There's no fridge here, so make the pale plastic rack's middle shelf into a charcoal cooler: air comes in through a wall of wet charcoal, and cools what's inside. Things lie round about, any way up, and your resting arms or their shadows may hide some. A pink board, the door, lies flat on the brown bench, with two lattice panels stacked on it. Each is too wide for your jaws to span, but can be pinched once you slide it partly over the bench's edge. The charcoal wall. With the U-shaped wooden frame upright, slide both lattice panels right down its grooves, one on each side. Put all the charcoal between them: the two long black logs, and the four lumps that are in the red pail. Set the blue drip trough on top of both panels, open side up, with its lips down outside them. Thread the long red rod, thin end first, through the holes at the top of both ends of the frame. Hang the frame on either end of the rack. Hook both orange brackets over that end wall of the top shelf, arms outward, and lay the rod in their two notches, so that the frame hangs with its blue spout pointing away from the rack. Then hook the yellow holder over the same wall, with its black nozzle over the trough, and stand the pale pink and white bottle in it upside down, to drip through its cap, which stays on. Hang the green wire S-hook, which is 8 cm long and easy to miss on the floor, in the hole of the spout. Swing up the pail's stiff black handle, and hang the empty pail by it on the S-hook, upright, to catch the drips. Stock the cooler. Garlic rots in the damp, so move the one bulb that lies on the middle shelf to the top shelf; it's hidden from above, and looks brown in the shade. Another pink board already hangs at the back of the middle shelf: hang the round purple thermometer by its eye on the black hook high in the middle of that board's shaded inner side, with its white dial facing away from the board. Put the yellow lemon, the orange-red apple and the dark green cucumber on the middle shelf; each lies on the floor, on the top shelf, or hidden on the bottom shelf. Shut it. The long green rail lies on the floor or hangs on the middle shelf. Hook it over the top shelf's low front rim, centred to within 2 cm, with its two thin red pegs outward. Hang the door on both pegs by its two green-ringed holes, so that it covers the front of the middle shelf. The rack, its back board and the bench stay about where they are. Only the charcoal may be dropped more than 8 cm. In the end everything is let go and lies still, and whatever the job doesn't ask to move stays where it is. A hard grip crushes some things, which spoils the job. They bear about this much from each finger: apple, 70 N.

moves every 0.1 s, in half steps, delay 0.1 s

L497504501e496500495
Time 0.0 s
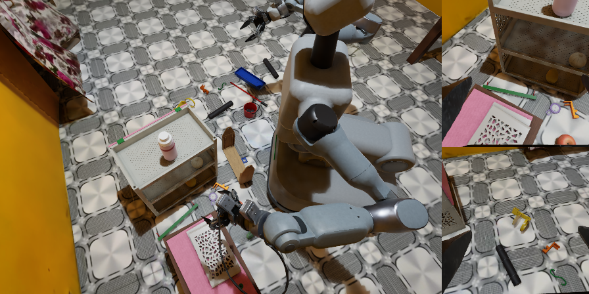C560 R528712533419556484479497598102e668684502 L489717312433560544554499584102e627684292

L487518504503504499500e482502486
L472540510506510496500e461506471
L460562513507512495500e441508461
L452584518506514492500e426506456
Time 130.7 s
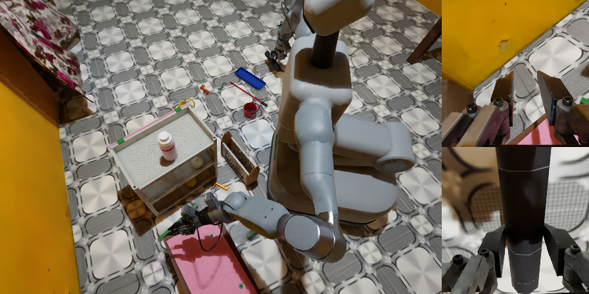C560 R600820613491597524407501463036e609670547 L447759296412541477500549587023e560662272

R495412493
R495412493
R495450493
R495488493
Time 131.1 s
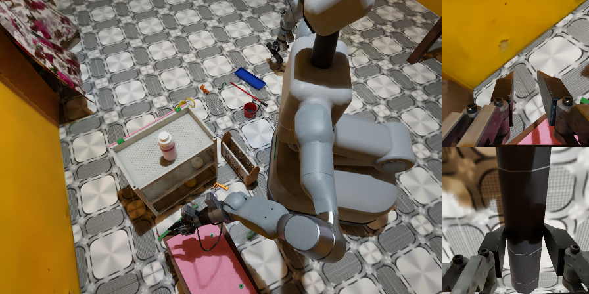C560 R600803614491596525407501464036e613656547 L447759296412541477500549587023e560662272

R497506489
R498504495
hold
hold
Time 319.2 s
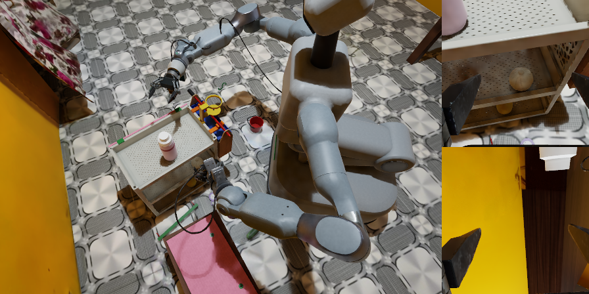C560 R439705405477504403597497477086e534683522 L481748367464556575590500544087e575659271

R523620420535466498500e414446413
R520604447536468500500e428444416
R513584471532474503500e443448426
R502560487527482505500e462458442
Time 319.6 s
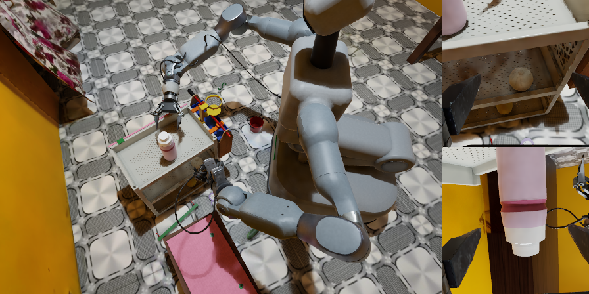C560 R444725391500527404600500500086e520674507 L481748367464556575590500544087e575659271

R498536499519490503500e479474467
R496514503508498502500e493490487
R498506504
hold
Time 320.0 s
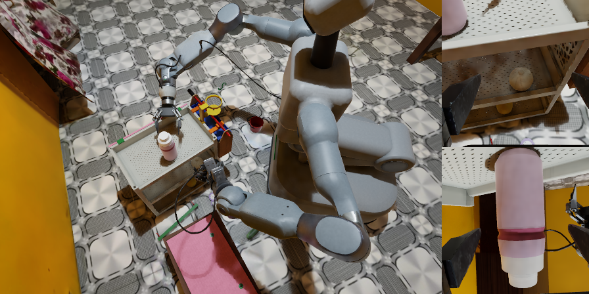C560 R444729391504535406600501504086e516669501 L481748367464556575590500544087e575659271

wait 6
R499504488
R500508478
R500512469500498500500
R499514470
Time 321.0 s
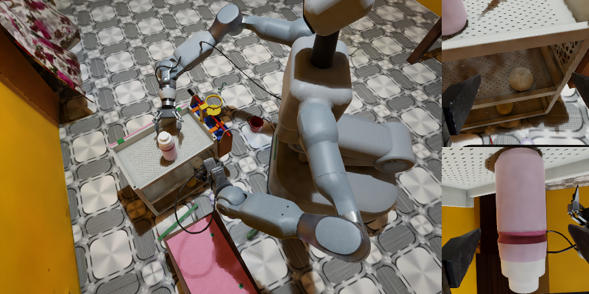C560 R444731387504535406600501505086e515670499 L481748367464556575590500544087e575659271

R497510483
R499508484
R500510478
R502512470e494522481
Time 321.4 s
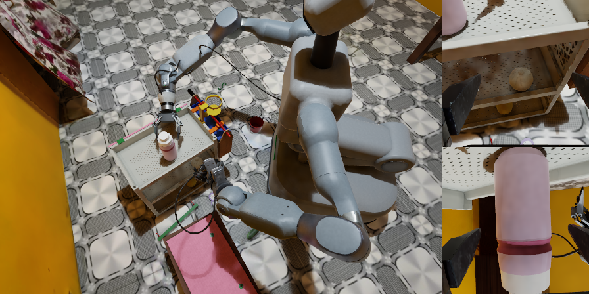C560 R444732383504535406600502505086e514672496 L481748367464556575590500544087e575659271

R503512472e496524482
R498508472
R501508471
R501506480
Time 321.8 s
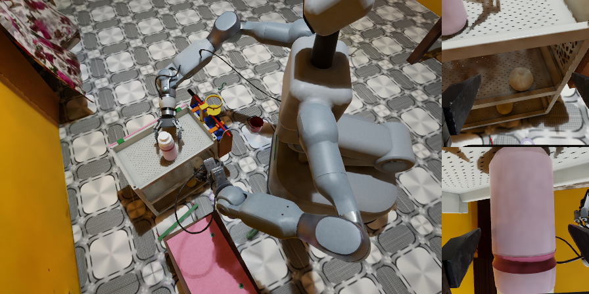C560 R444735378504535406600502505086e513674494 L481748367464556575590500544087e575659271

R500502491
R497502496
R499502497498498499460
R499500497498498499460
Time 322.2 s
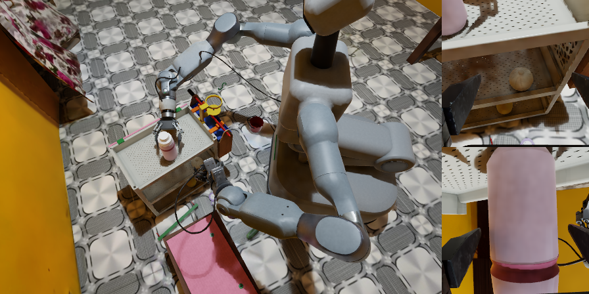C560 R445735377505535406600501506076e513675493 L481748367464556575590500544087e575659271

R499500497500500500460
R499500497500500500460
R499498497500500500460
R501498498500500500460
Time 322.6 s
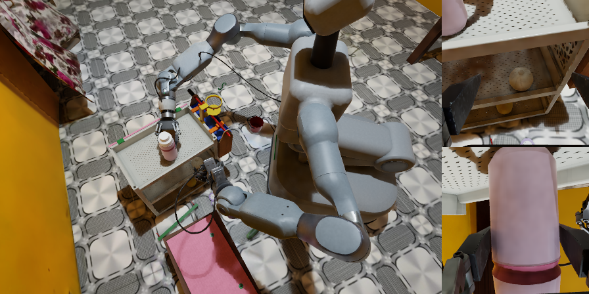C560 R444735377505535406600501506063e512675492 L481748367464556575590500544087e575659271

R501480498
R501462498
R497434496
R497416496
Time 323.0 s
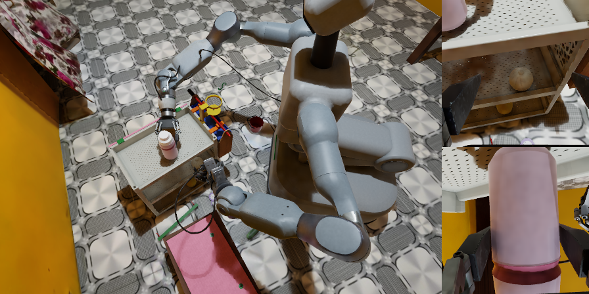C560 R445728377505536407600500505063e513672494 L481748367464556575590500544087e575659271

R498442495e504484513
R499476497e504502506
R502494496
R502496496
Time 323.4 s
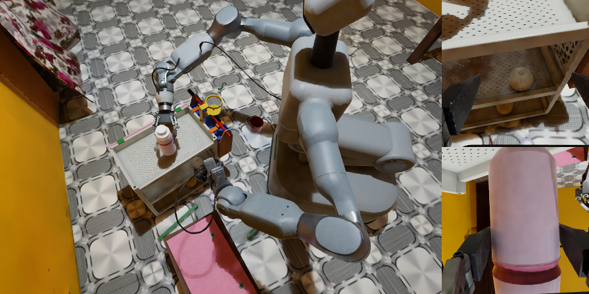C560 R444723377505536407600501505063e513669495 L481748367464556575590500544087e575659271

R501494498
R501494498
R501496498
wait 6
R502496501497502496490e503504504
R505484503490506488490e508510515
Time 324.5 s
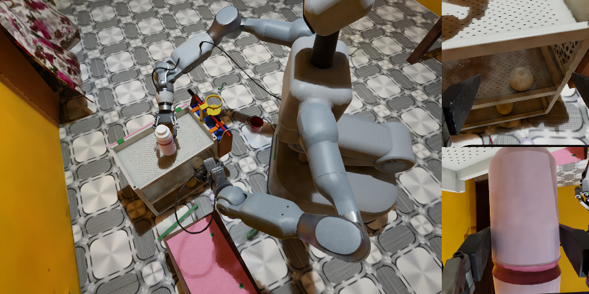C560 R445722377505533406600499504063e514671497 L481748367464556575590500544087e575659271

R507468508481512475490e515518532
R511452517474518462490e526526547
R516438526467520454490e535532558
R521426538464518448490e545536566
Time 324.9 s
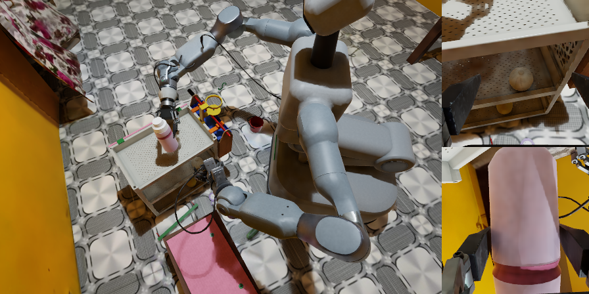C560 R446712380499516401597474495063e519675505 L481748367464556575590500544087e575659271

R526420547462516442490e552538569
R529412557458514441490e560536571
R536410566458508441490e566534569
R543412569459502443490e568530564
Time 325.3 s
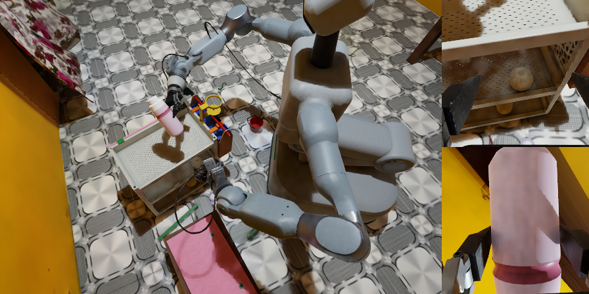C560 R451694392489489401575434500063e530682518 L481748367464556575590500544087e575659271

R547412571460498450490e569526558
R549418567465494458490e568520552
R548426560470492462490e562516545
R543436551474492471490e553510536
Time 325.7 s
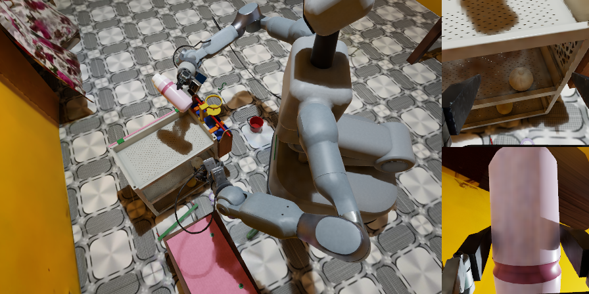C560 R459677407484467407548415521063e542686529 L481748367464556575590500544087e575659271

R537454537481494479490e541506525
R525474522490496488490e526504515
R514490507e511502505
R504498500
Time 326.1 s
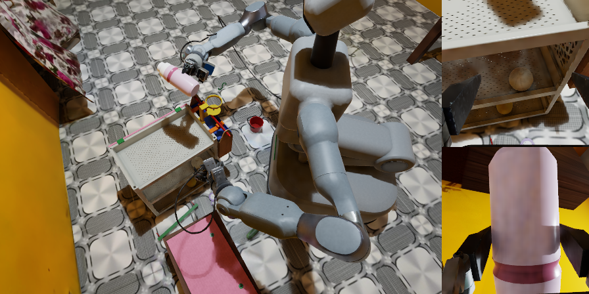C560 R464670412483461410539413530063e549687533 L481748367464556575590500544087e575659271

hold
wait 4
R502502501499500497490e502502501
R507504504494500490490e510510503
R515506510485498481490e521518506
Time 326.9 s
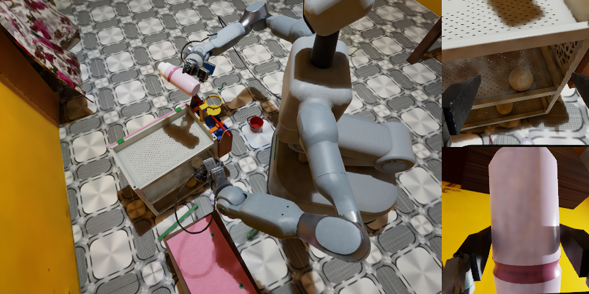C560 R465670413482460410536412532063e551688534 L481748367464556575590500544087e575659271

R524512515479496471490e533524510
R531516518474496462490e545528514
R536520521472496454490e556530517
R542524524467494450490e563530517
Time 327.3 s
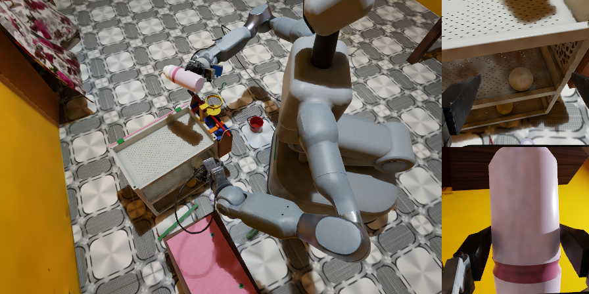C560 R470673418469449420507415552063e561694537 L481748367464556575590500544087e575659271

R545528525465492446490e568528517
R548532525465492442490e573524515
R551532524463490441490e575516516
R553532520460490442490e574510513
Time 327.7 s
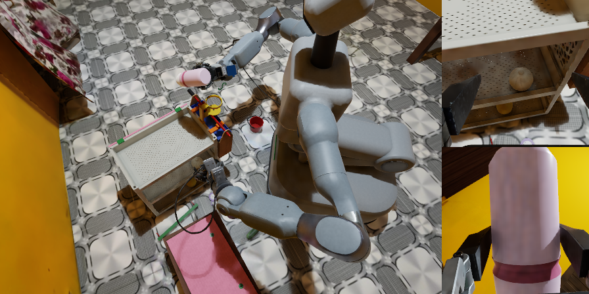C560 R477678424452446431475433570063e573697539 L481748367464556575590500544087e575659271

R552534517462490442490e571506511
R552534513464490443490e569498510
R549530509466490449490e563492509
R549524505469490455490e554490508
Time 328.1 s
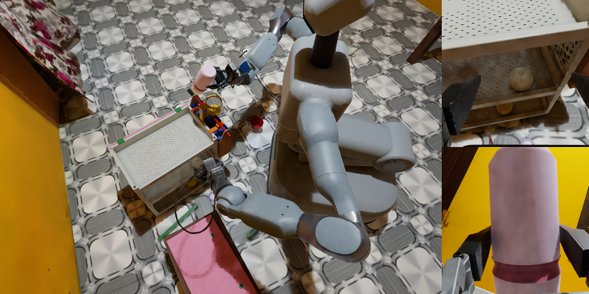C560 R487686429432454443448474582063e588697542 L481748367464556575590500544087e575659271

R544520502473492461490e546488508
R537514499478494469490e536488505
R529510497485494477490e525490504
R519504498491496487490e514494503
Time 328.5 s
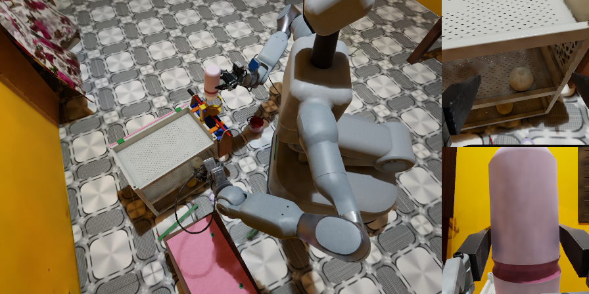C560 R492689430425461446443497582063e594695543 L481748367464556575590500544087e575659271

R510500498496498495490e504498500
R505498496
R502498496
R502498496
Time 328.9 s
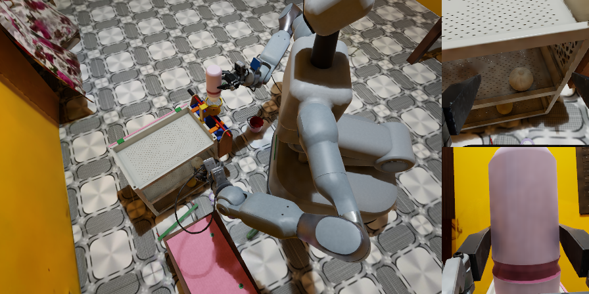C560 R493689429425462446442499581063e596695543 L481748367464556575590500544087e575659271

R502498496
R504498497
R504498497
R502498496
R502498496
R502498496
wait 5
R502504501
R501508503497500501490
R500510504
R498514504
R499514502
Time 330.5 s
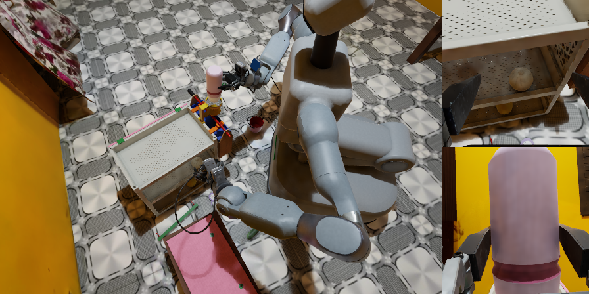C560 R493690429426460446442500581063e596696543 L481748367464556575590500544087e575659271

R497514501
R496514503e513514493
R498514504e514516494
R497514505
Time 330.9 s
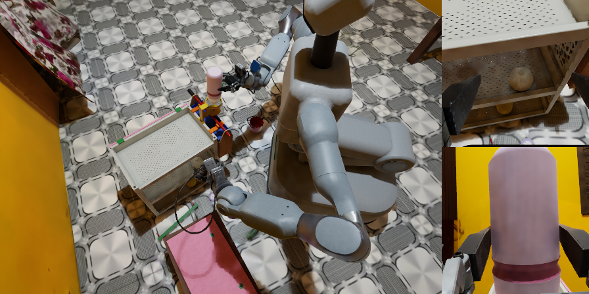C560 R493692429425461446442500581063e596698542 L481748367464556575590500544087e575659271

R498514504
R498512504
R496514503
R497514501
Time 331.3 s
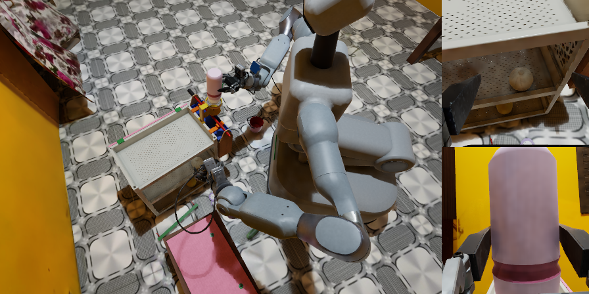C560 R493694429425460446442500581063e597699541 L481748367464556575590500544087e575659271

R499514502e513514493
R499514502e515516492
R498514504
R498514504
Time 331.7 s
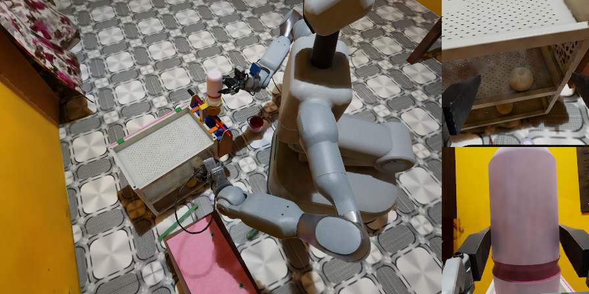C560 R493696429425461446442500581063e598701540 L481748367464556575590500544087e575659271

R496514503
R497514501
R499514502
R499514502e515514492
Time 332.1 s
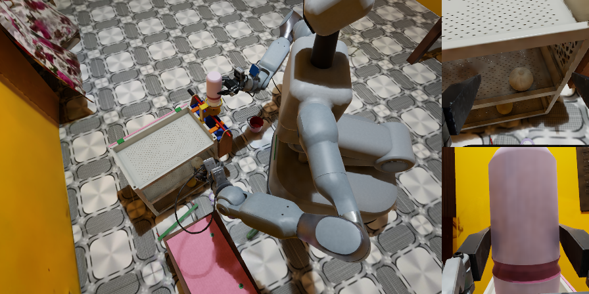C560 R493698429425460446442500581063e599702540 L481748367464556575590500544087e575659271

R499514502e516516490
R497514505
R498514504
R499512502
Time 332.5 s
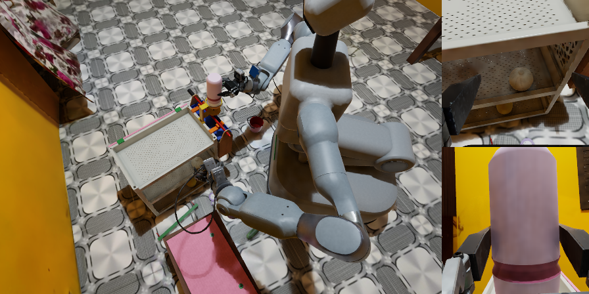C560 R493700429425461446442500581063e601704539 L481748367464556575590500544087e575659271

R499512502
R499514502e513514491
R499516502e517516489
R495514504
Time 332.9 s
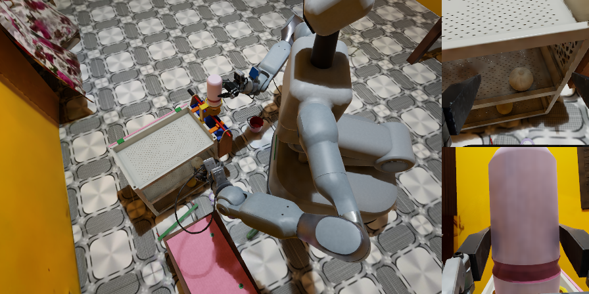C560 R493702429426460446441500581063e602706538 L481748367464556575590500544087e575659271

R495514504
R498512504
R499514502
R499514502e514514489
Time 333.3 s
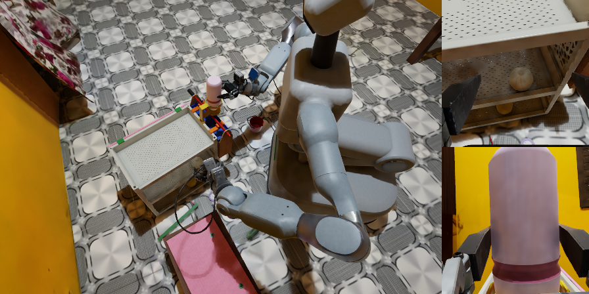C560 R493703429425460446442500581063e603708536 L481748367464556575590500544087e575659271

R499514502e518516487
R497514505
R498514504
R499514502
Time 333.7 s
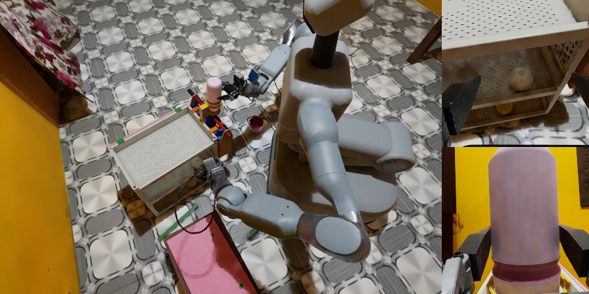C560 R493706429425461446442500581063e605710535 L481748367464556575590500544087e575659271

R499514502
R499514502e515514488
R499510502e517512489
R497506505
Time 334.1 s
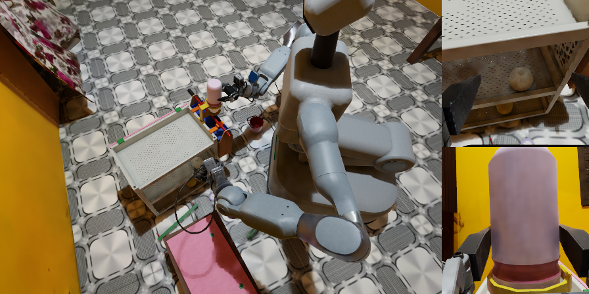C560 R493707428426460446441500581063e606712534 L481748367464556575590500544087e575659271

R497504505
R498504504
R499504502
R499504502
R499504502
R498504504
R498504504
R499504502
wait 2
R499502502500500500524
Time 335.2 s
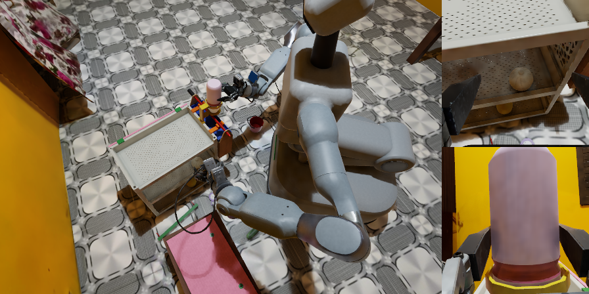C560 R493707429425461446442500581063e607712533 L481748367464556575590500544087e575659271

R499502502500500500524
R499502502500500500521
R499504502500500500506
R499504502
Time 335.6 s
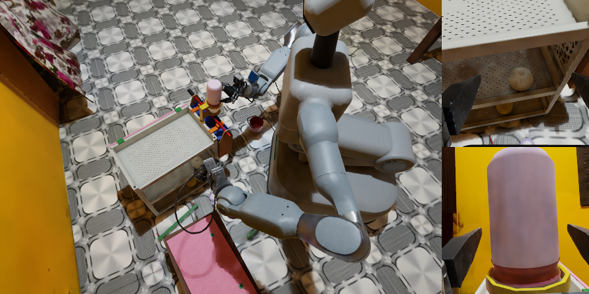C560 R493707429426460446442500581086e607712533 L481748367464556575590500544087e575659271

R497504501
R497504501
R507508508
R517514515
R520520517
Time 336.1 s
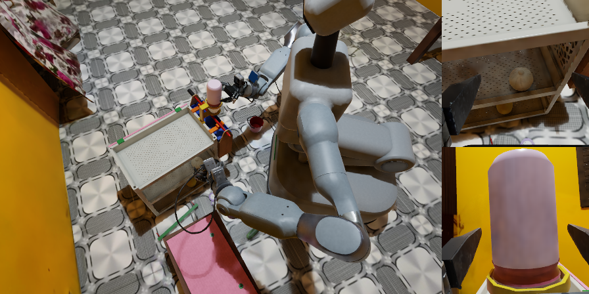C560 R495708430426459446441500581086e608711534 L481748367464556575590500544087e575659271

R520520519
R513516514e529494497
R513510514e530492498
R518502518
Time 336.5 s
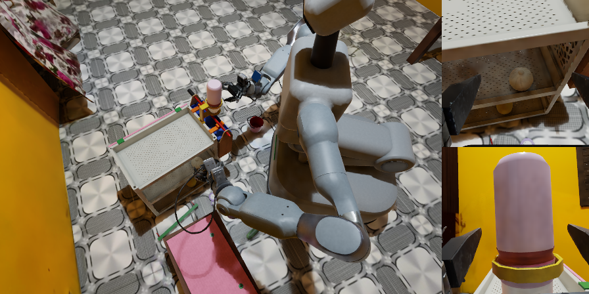C560 R498709433426460446441500581086e611708535 L481748367464556575590500544087e575659271

R523496521
R522494518
R513458509e520466514
R505420503e512454520
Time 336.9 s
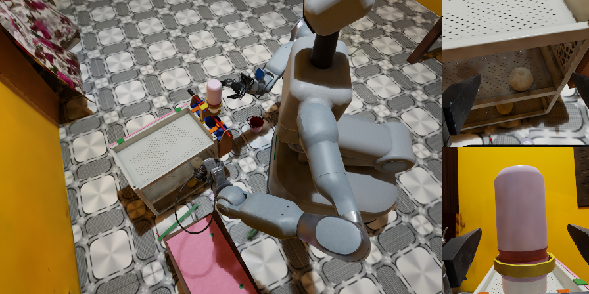C560 R501706436425461447442500581086e614702537 L481748367464556575590500544087e575659271

R503394499500500500460
R503392499500500500460
R505432496501500503468
R505474496501498503487
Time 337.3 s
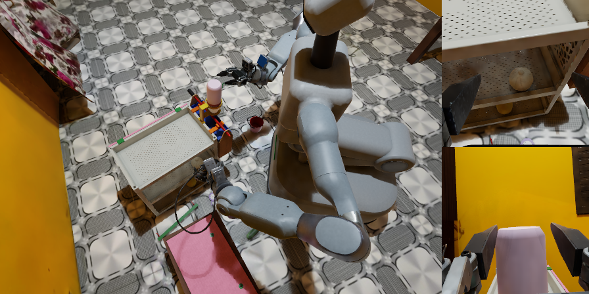C560 R502687436426460447442500581046e615694541 L481748367464556575590500544087e575659271

hold
hold
hold
hold
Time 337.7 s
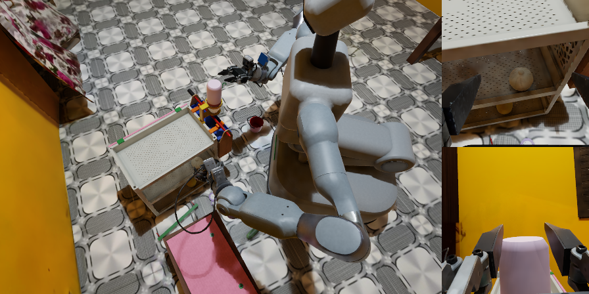C560 R502687436426460446442500581043e614690542 L481748367464556575590500544087e575659271

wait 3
R499488502511498510500e496486507
R504454500541492539500e486448520
R509424500578486571500e477404531
R512424504602484590500e480372530
R506442510609486589500e491364518
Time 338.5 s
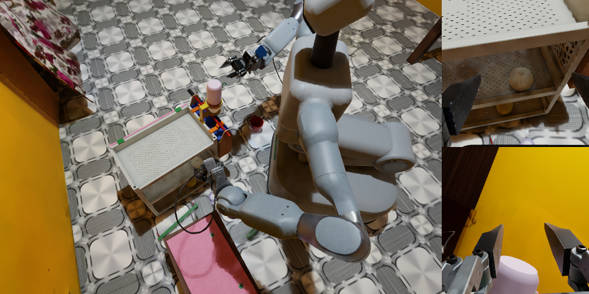C560 R506675434454471416453429551043e612673546 L481748367464556575590500544087e575659271

R496464521597490574500e502382505
R493476523565496549500e508424497
R491488513526500520500e504468497
R498498504505500503500
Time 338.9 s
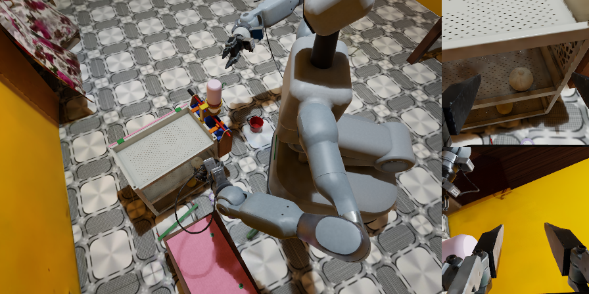C560 R505671437462493408476404517043e611658547 L481748367464556575590500544087e575659271

hold
hold
hold
hold
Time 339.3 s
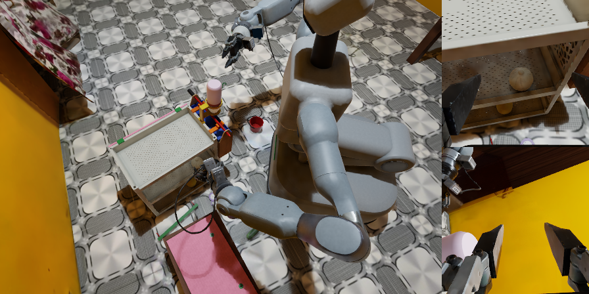C560 R505672437462493408476405517043e611658547 L481748367464556575590500544087e575659271

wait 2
R489508508502502501500e499510502
R460532529507510499500e499522502
R422566566514524494500e496534503
R387602602521536490500e495546502
R367638637525542486500e488560501
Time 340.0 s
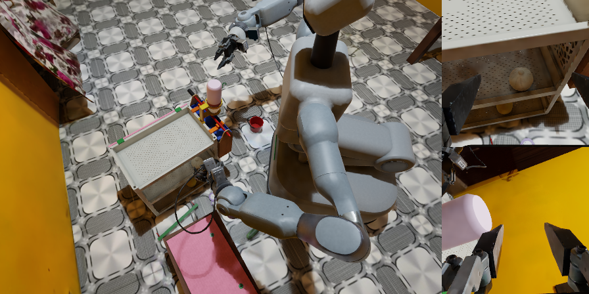C560 R491685449448504414474404511043e610664547 L481748367464556575590500544087e575659271

R359674671530550477500e482574500
R364714700532556467500e477580497
R388748719533556458500e467584494
R441654634518534473500e476550494
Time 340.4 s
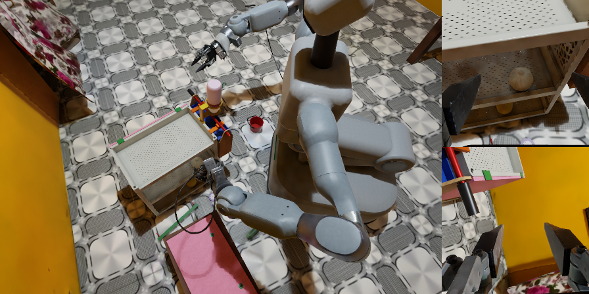C560 R465728487426537443455411501043e606678547 L481748367464556575590500544087e575659271

R462666636519534467500e471552492
R474742682531546448500e454572485
R493678629519534463500e465550489
R516670618517532462500e460548486
